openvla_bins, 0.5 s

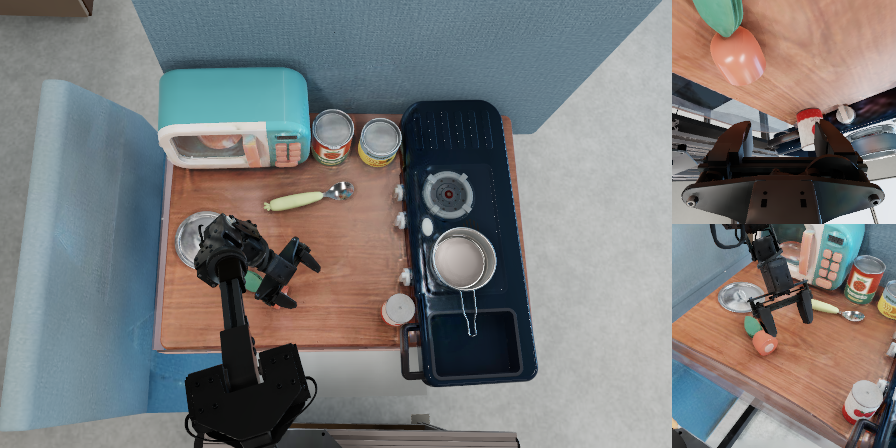R -53 85 831, 58 48 66, 55 -83 12, 51. Camera 911, 6 -26 -96

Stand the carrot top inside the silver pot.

107 131 130 107 133 106 255
